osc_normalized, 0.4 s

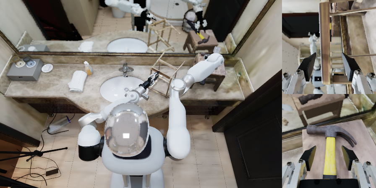R 782 -591 299, 70 -24 -67, -32 -95 2, 59. L 614 -160 285, 74 -67 -2, 0 3 -100, 56. Camera -160 -36 1294, 50 1 -86, 2 -100 1

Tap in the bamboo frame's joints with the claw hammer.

[-0.262, 0.076, 0.148, -0.098, -0.267, 0.002, -0.53, -0.259, 0.227, 0.006, -0.002, -0.001, -0.008, -0.56]
